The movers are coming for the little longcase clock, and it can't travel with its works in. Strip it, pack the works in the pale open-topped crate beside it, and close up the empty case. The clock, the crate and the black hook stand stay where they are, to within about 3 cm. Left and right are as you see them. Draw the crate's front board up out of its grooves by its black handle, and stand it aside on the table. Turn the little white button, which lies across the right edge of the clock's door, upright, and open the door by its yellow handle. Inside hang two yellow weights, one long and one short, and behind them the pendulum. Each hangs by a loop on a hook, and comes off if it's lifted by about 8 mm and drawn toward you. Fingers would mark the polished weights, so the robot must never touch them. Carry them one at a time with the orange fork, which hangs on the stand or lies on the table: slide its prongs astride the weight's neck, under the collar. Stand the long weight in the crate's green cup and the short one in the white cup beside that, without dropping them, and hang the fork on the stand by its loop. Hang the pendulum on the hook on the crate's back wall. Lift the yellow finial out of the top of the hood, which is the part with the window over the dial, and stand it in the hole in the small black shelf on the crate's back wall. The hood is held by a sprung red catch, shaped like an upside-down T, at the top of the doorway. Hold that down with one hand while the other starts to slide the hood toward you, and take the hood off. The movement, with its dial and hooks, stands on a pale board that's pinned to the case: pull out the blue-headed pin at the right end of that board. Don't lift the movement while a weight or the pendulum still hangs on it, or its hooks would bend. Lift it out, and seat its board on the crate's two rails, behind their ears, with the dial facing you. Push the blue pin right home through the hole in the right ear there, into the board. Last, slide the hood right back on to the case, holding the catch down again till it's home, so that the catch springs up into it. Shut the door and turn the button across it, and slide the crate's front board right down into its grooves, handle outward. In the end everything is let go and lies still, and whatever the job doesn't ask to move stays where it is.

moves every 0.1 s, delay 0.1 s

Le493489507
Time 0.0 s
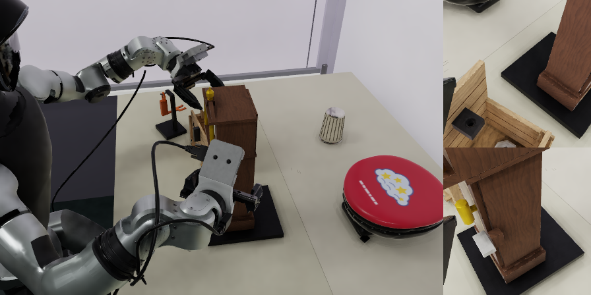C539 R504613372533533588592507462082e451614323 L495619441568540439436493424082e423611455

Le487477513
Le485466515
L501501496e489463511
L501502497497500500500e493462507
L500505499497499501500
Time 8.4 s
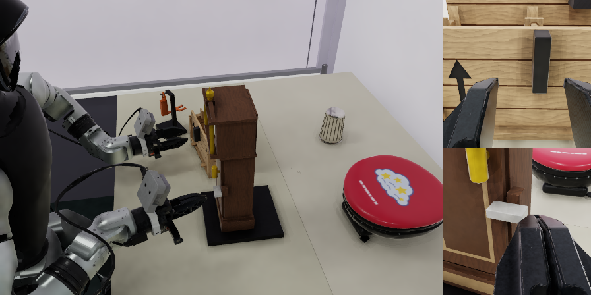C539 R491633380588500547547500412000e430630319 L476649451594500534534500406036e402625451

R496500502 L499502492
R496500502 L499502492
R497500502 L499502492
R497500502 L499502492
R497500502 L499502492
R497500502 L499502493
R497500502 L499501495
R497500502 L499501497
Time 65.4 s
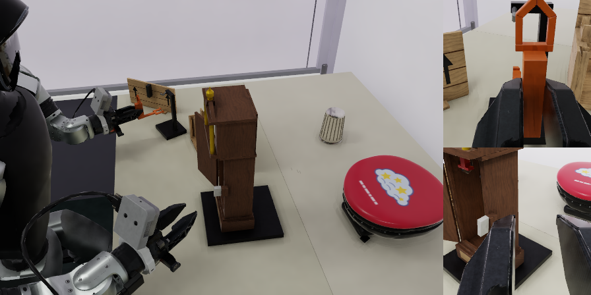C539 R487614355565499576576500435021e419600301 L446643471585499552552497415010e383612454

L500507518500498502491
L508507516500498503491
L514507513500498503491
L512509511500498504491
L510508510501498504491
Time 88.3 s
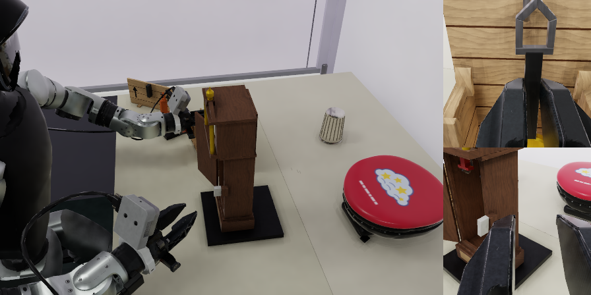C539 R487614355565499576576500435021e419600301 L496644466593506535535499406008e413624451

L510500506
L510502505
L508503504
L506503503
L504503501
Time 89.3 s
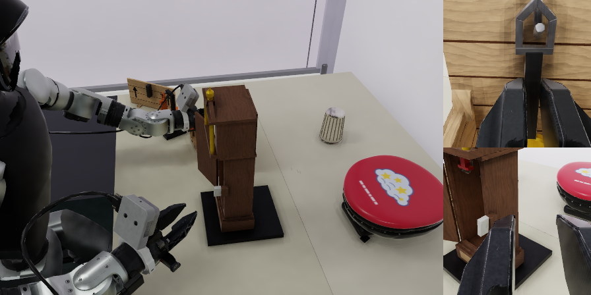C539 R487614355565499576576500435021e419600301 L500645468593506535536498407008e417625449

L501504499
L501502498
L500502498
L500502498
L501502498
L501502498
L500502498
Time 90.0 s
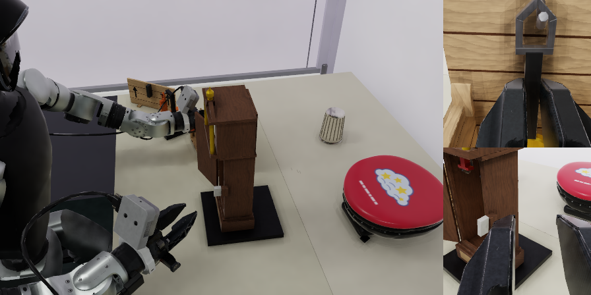C539 R487614355565499576576500435021e419600301 L500645468593506535536498407008e417625449

L500502498
L500502498
L500502498
L500502498
L500502498
L500502498
L500501499
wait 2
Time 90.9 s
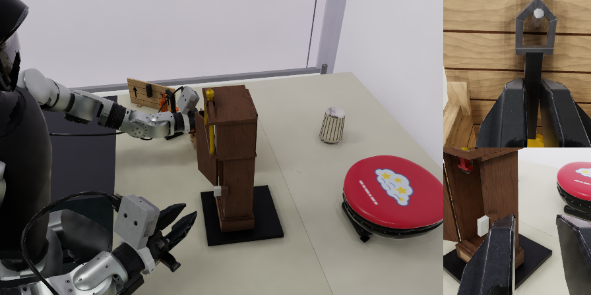C539 R487614355565499576576500435021e419600301 L500646468594506535535498406008e417625449

hold
L500501499500500500514
L500501499500500500509
L500500500500500500507
hold
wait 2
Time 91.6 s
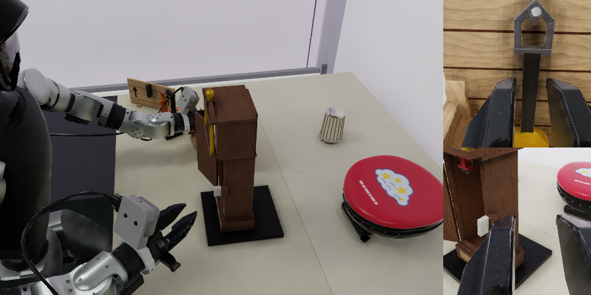C539 R487614355565499576576500435021e419600301 L500646467594506535535498406016e416625449

L493498498
L485496495
L480490491
L481484489
L480472489
L479464489
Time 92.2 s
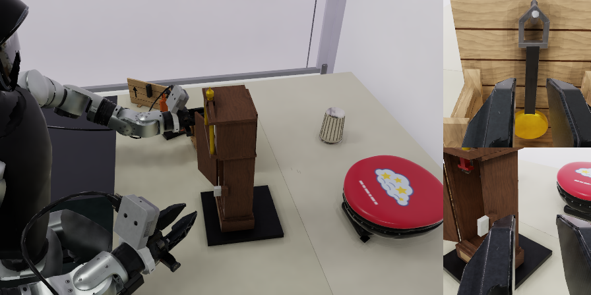C539 R487614355565499576576500435021e419600301 L492641465594506535535500406016e409621453

L482459485499504499512
L486460479498507500512
L493463475498513501507
L497465471498518502500
L501468469498521502500
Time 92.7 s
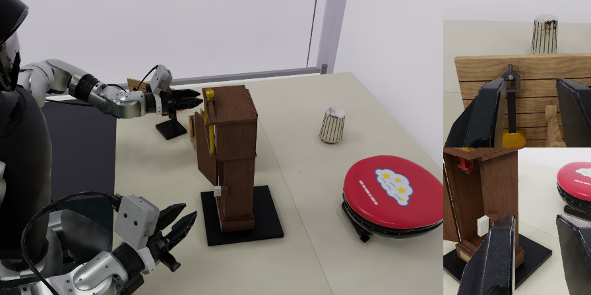C539 R487614355565499576576500435021e419600301 L486625458597507522522501403027e403607459

L501469468499521503500
L502469468499521503500
L501469468499521503500
L502469469498522503500
L501470469498522503500
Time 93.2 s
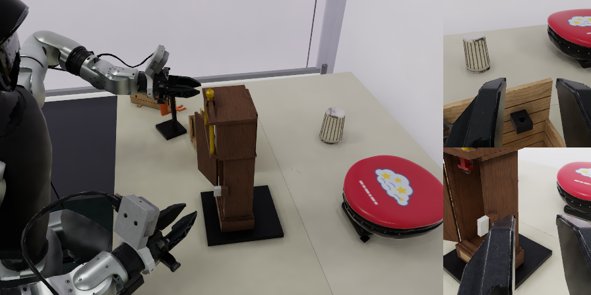C539 R487614355565499576576500435021e419600301 L487611444599511489489501401027e402593461

L502470469498521503500
L502470468499521502500
L502471466500520504500
L502474466502518506500
L502481465502515508500
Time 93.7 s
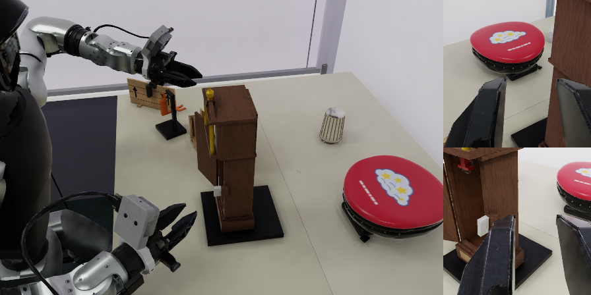C539 R487614355565499576576500435021e419600301 L488596427589513457457501410027e405587460

L502490467503513510500
L502497472504511511500
L503498475504509511500
L503499479503507510500
L503499482502506508500
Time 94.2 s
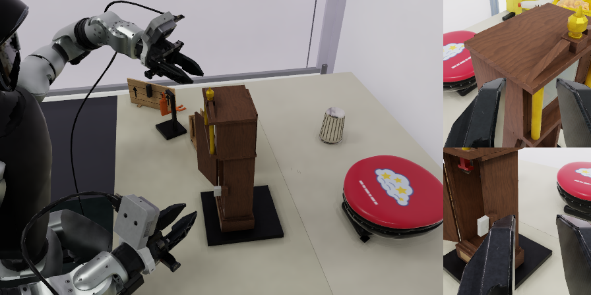C539 R487614355565499576576500435021e419600301 L488589412577522441439502421027e417591460

L502500487501505507500
L502498490501504505500
L502497491500503504500
L502497493500502503500e514503495
L501497493500502503500e513504495
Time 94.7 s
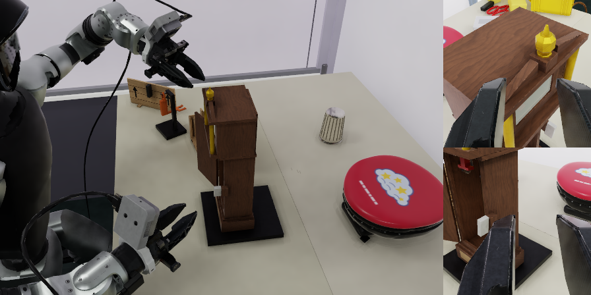C539 R487614355565499576576500435021e419600301 L489588406571529436433501426027e425590457

L501495495500502502500
L502494497
L502494495500502501500
L502496496
L501498499
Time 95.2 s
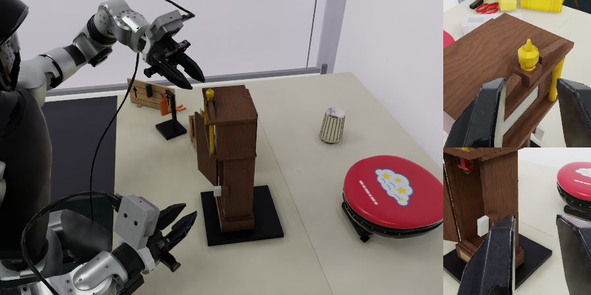C539 R487614355565499576576500435021e419600301 L489586403569531434431501428027e428590455

hold
L501498500
L501498500
L501498500
L501498500
L501497500
L501497500
L501498501
L500498500
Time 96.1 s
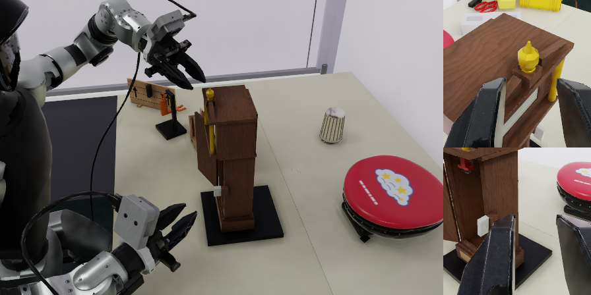C539 R487614355565499576576500435021e419600301 L489587403569531434431500428027e430590454

L500498500
L500498500
hold
L500498500
L500498500
L500498500
L500498500
L500498500
L500498500
L500498500
L500498500
L500498500
hold
L500498500
L500498500
L504499496
L508501492
L513502490
L515502491
L515501491
L515501491
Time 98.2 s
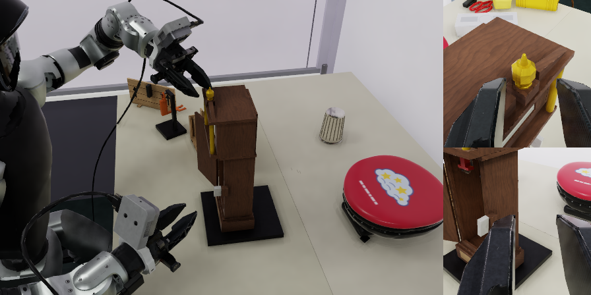C539 R487614355565499576576500435021e419600301 L493589398567532433430500429027e433591452

L510499495
L506498499
L503496502498499499495
L502496501498499499495
L501496500498499500495
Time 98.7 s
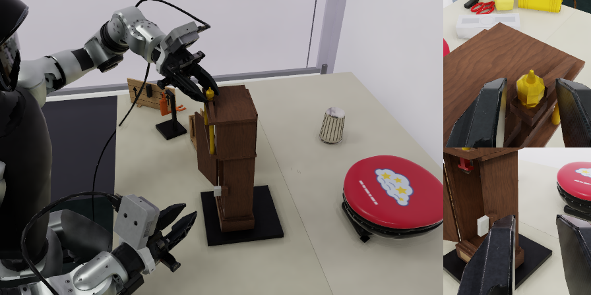C539 R487614355565499576576500435021e419600301 L496589397568532434430500428024e436591451

L501496500499499500495
L500497500499500500495
L500497499499501500495
L500497499499501500495
L500497500499500500495
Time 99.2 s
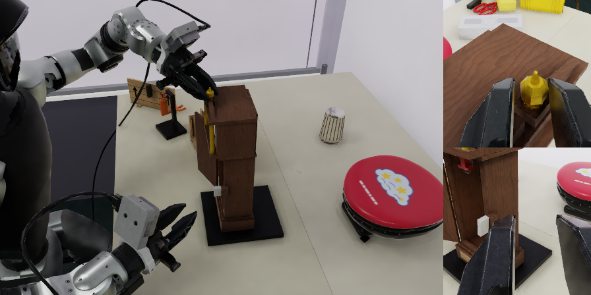C539 R487614355565499576576500435021e419600301 L496589397568532434431500428016e436591451

L500497500499500500495
L500497500499500500495
L500497499499500500495
L500497500499500500495
L500497500499500500495
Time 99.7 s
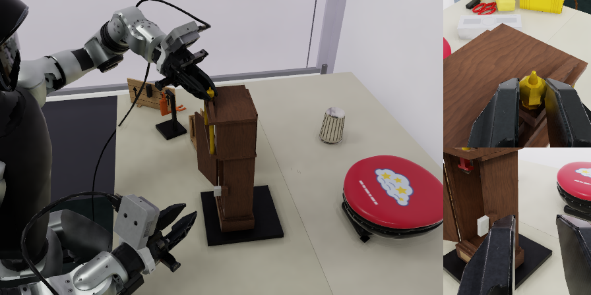C539 R487614355565499576576500435021e419600301 L496589397568532434431500428013e436591450

L500493499499500500508
L500488499
L500485500
L500486500e506497495
L499491499e505500495
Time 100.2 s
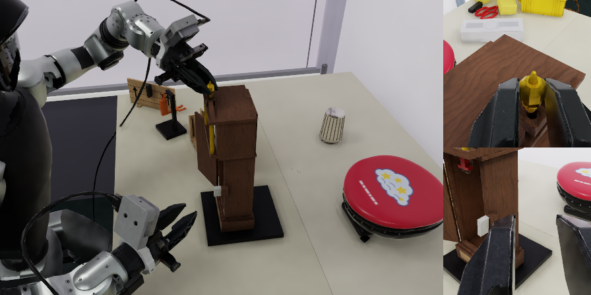C539 R487614355565499576576500435021e419600301 L496586397569532435431500428013e436590450

L500493500
L499492511
L497492517
L497494527
L499498533
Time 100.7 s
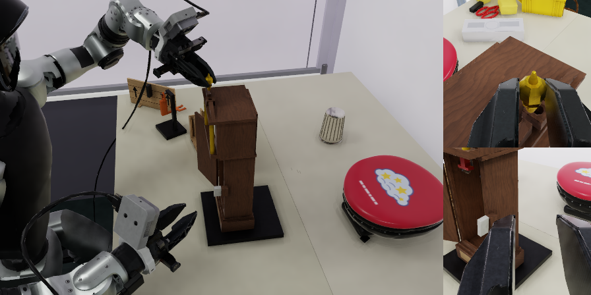C539 R487614355565499576576500435021e419600301 L495584402569532434431500428013e435589451

L503502538
L505502539
L505502533
L506506530498496499500
L506508528498492499500
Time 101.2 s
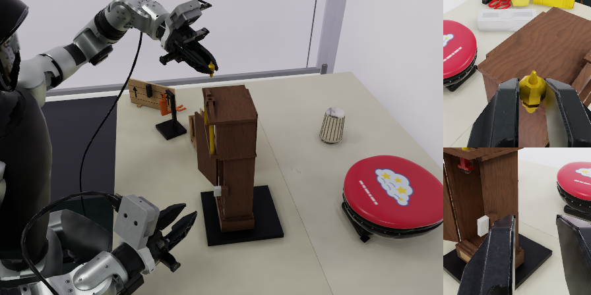C539 R487614355565499576576500435021e419600301 L496587417569532435432499427013e428590455

L507509528498486499500
L508506526497482498500
L508507523496480498500
L508508522496479498500
L508508522497479498500
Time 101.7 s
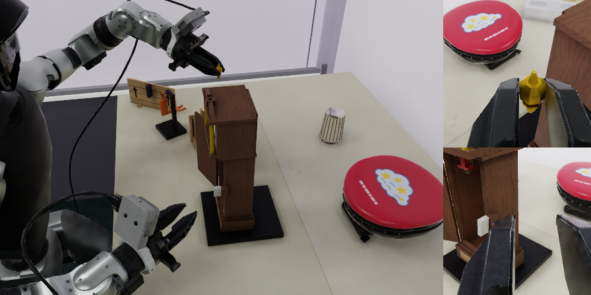C539 R487614355565499576576500435021e419600301 L500595429584532456454497411013e424594458

L508508522497479498500
L508509522497479498500
L508510522496478498500
L508511521496478498500
L508511521497478498500
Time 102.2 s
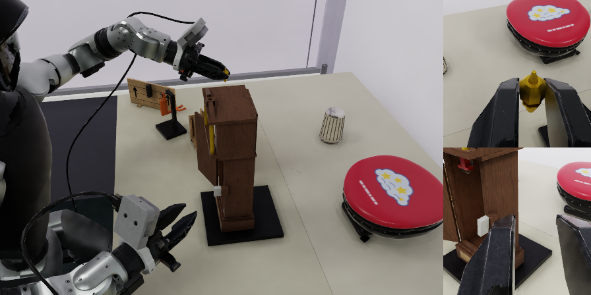C539 R487614355565499576576500435021e419600301 L504602439594531485486495401013e423600458

L507513519497479498500
L506516517497479499500
L505524514498486499500
L504529512499493499500
L503533510
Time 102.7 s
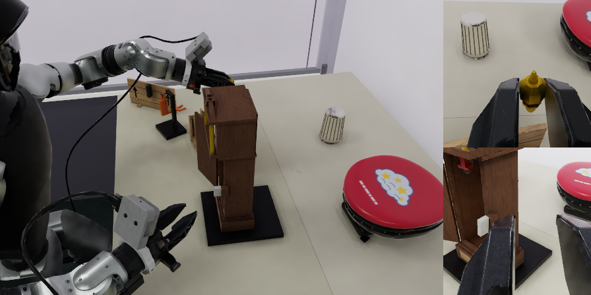C539 R487614355565499576576500435021e419600301 L506613446594532508511493401013e424607456

L503532505
L503521502
L502517501
L502517501
L501520501
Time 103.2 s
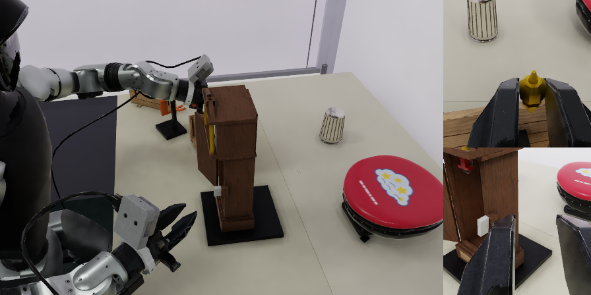C539 R487614355565499576576500435021e419600301 L506626447595531508511492401013e422613455

L501515502
L501508501
L501506501
L501506500
L501508501
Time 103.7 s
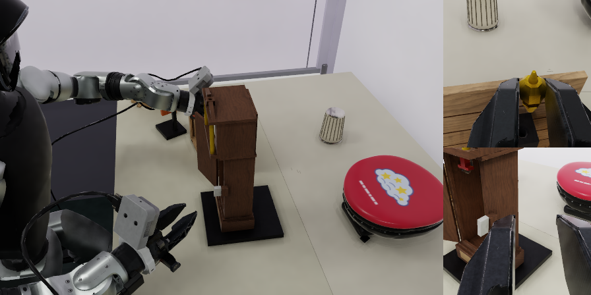C539 R487614355565499576576500435021e419600301 L506631447595531509511493401013e421616454

L501507500
L501507501
L501507500
L501505501
hold
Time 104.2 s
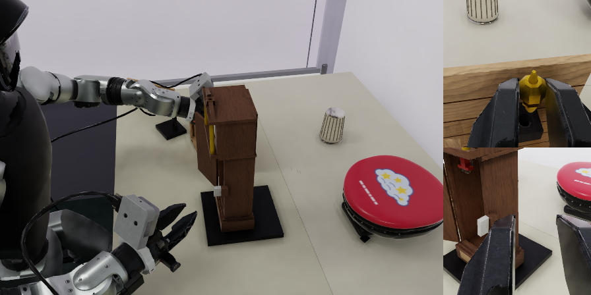C539 R487614355565499576576500435021e419600301 L507635447595531509511493401013e421617453

hold
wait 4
L500500500
L500502500
L500504501
L500505501
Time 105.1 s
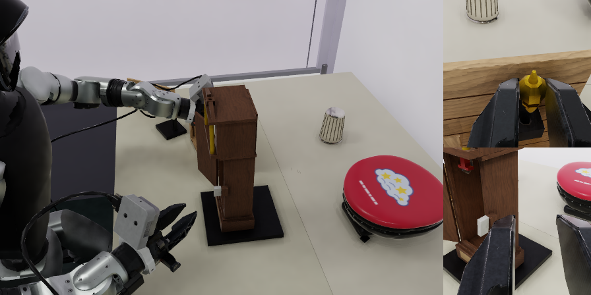C539 R487614355565499576576500435021e419600301 L507635447595530509511492401013e421618453

L500504500
L500503499
L500503500
L500505500
L500507500
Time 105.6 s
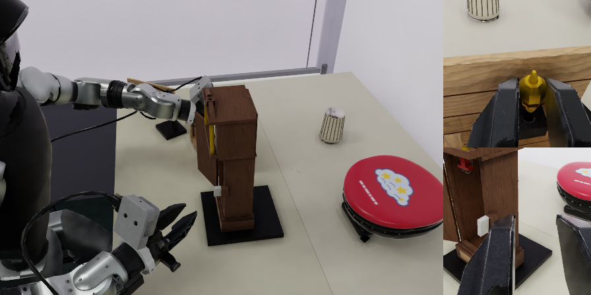C539 R487614355565499576576500435021e419600301 L507636448595530509512492401013e421619452

L500508499
L500508499
L500507499
L500505499
L500503499
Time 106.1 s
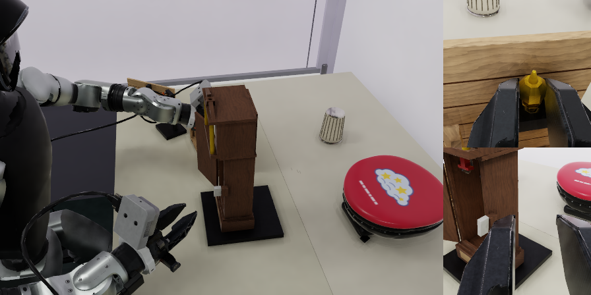C539 R487614355565499576576500435021e419600301 L507639448595530509512492401013e420620452

L500502499
hold
hold
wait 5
R500497509501505499500 L500500500500500500514
R500494517502509497500 L500500500500500500507
